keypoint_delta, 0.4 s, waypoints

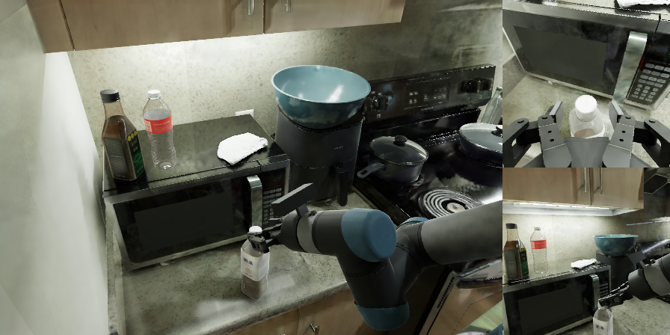R 28 513 529, -53 58 62, 76 0 65, 55. Camera 748, 0 55 84, 100 0 0

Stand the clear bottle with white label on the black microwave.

R481529522531500525471500473
